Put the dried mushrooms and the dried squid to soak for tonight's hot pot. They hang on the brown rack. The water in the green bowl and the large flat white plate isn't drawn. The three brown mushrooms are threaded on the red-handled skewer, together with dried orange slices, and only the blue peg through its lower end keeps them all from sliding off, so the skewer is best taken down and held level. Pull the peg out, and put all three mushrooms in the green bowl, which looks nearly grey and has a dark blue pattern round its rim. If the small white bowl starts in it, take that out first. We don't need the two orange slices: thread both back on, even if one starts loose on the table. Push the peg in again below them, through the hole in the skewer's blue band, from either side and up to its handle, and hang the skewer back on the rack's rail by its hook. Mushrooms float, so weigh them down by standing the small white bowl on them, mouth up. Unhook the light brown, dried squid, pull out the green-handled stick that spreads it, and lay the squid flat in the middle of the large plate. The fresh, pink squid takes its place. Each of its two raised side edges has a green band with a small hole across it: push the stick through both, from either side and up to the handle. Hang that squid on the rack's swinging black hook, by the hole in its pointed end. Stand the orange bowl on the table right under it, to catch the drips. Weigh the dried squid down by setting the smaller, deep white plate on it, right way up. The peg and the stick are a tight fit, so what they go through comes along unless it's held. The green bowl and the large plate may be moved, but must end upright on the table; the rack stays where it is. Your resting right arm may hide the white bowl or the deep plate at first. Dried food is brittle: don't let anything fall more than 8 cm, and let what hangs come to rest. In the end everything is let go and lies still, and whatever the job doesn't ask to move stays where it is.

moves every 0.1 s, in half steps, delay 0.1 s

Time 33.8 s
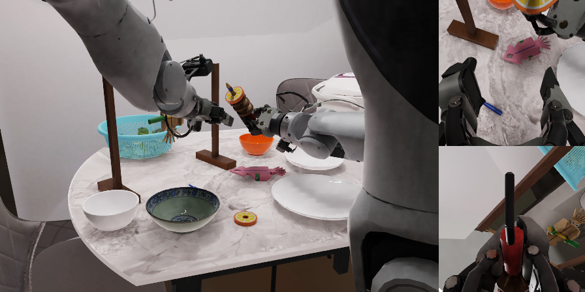C519 R518566493430500572447567448007e621551398 L502561462546547576588490454068e461483353

L512446516524528497500
L510444518526528498500e504514509
L510444518526528498500e505518513
L510446518524526497500
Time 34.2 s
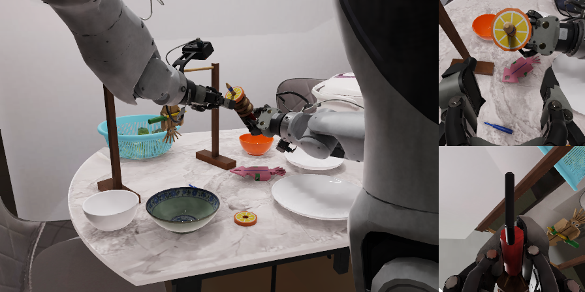C519 R518566493430500572447567448007e621551398 L505550464562532571576499435068e462484355

L506470511514514497500
L501492506
hold
hold
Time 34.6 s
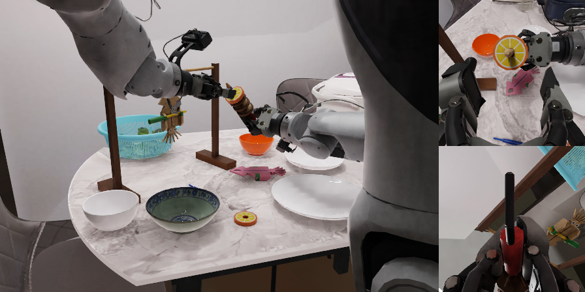C519 R518566493430500572447567448007e621551398 L506544466568526568570504429068e462485358

hold
L515506513
L527510529498502500500
L534512536
L532512536
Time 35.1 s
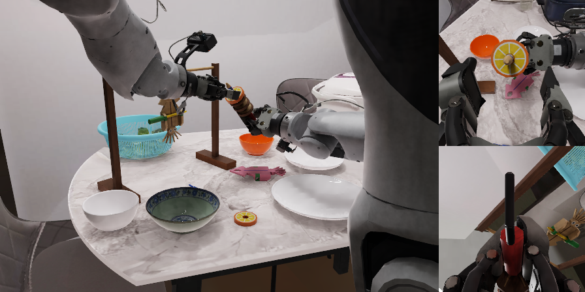C519 R518566493430500572447567448007e621551398 L508546469569526568569503428068e463486360

L521510522
L511504512
L502502508
L503500505
